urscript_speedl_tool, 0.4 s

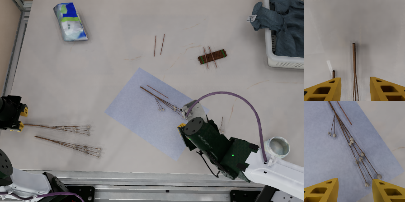R 86 782 222, -29 72 63, 89 -4 45, 35. L -451 794 243, 5 100 0, 13 0 99, 28. Camera 856, -4 93 35, 100 4 0

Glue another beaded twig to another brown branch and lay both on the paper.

speedl(in_tool([-0.090, 0.047, -0.072, -0.21, 0.12, 0.20]), a=5) # right
rq_move(157) # right
speedl(in_tool([0.000, 0.000, 0.000, 0.00, 0.00, 0.00]), a=5) # left
rq_move(178) # left
